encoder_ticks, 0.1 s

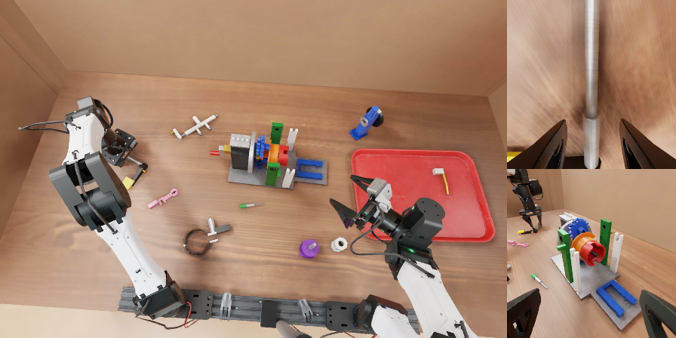R joints -13 66 20 24 -62 -20, 294 -166 181, 63 76 -18, 77 -64 1, 86. L joints 29 136 111 -62 4 -36, 413 476 22, 8 -5 -100, 91 -39 9, 46. Camera 36 57 868, 40 1 -92, 7 -100 2
1903,2796,2272,2318,1346,1818,86,2381,3595,3310,1340,2093,1635,46

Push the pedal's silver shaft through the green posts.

1903,2796,2272,2318,1346,1818,87,2378,3591,3279,1361,2094,1645,46
